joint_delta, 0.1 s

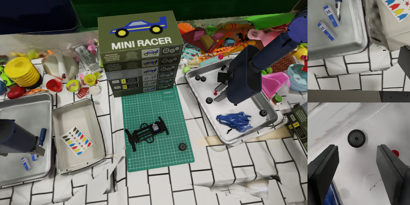R joints 163 -73 -144 -50 67 89 -33, 613 -102 63, 6 24 -97, 97 -26 -1, 37. L joints 58 81 -92 -109 -13 141 -18, 408 481 116, -1 0 -100, -1 -100 0, 90. Camera 293 147 623, 46 -3 -89, -2 -100 2

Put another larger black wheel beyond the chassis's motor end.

R498497498505501492493499 L500498498499499501502500
